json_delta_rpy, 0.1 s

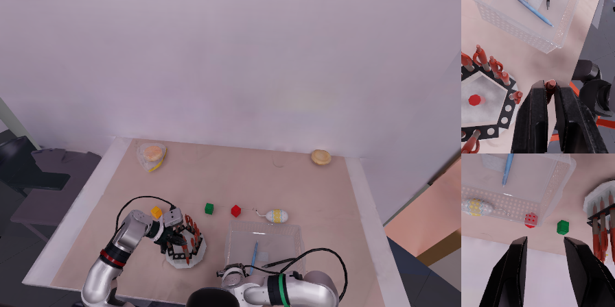R 213 -35 209, 58 1 -81, -20 97 -13, 31. L 277 132 225, 3 -70 -71, -88 -35 31, 7. Camera -46 -31 991, 68 3 -73, 6 -100 1

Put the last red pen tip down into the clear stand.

{"right": {"position": {"x": 0.0, "y": -0.5, "z": -0.3}, "grip": 0.38}, "left": {"position": {"x": 0.6, "y": 6.0, "z": 0.2}, "rotation": {"roll": 0.5, "pitch": -2.1, "yaw": -0.3}, "grip": 0.00}}
